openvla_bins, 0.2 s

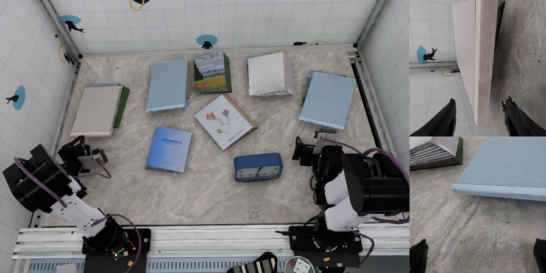R 352 16 1003, 6 -61 79, 100 8 -2, 92. L -407 23 1030, 5 -68 73, 15 73 66, 42. Camera 943, -5 -49 -87

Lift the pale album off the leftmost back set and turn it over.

128 128 128 128 128 128 255 128 128 128 129 129 128 121
